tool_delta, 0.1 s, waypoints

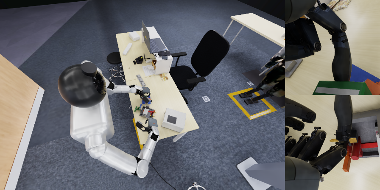R 34 1010 334, -34 94 2, 6 0 100, 38, tips 22 90 51, 6 152 133, -22 87 78, -43 102 82, -63 120 75. L 48 1011 649, 4 100 -6, -91 1 -41, 19, tips 20 -60 63, 14 -129 133, -18 -101 59, -38 -117 63, -56 -130 67. Camera 1081, 0 83 56, 100 0 0

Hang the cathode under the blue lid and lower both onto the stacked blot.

R501500500499499500501t500501499i500499500l500500500 L502497503500500499481
